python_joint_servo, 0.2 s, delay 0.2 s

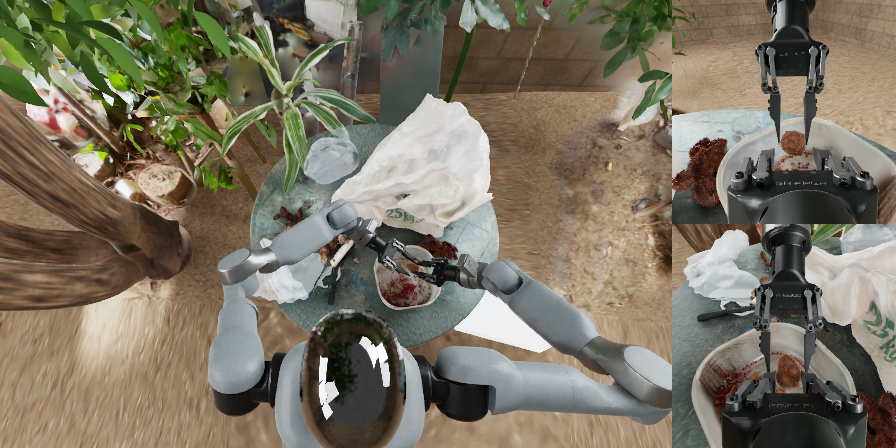R joints -42 0 -28 118 49 -11 -29, 351 -221 129, 32 63 -71, 89 -45 0, 30. L joints 18 -73 41 -71 -27 6 65, 357 -208 114, -40 -79 -47, -89 46 0, 47. Camera -19 13 1313, 41 2 -91, 2 -100 -2
right.servo_j([-0.728, 0.003, -0.485, 2.055, 0.857, -0.193, -0.500])
right.gripper.move(0.030)
left.servo_j([0.305, -1.269, 0.711, -1.243, -0.467, 0.102, 1.127])
left.gripper.move(0.047)

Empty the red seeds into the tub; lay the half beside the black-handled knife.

right.gripper.move(0.024)
left.servo_j([0.311, -1.273, 0.711, -1.239, -0.466, 0.093, 1.122])
left.gripper.move(0.040)
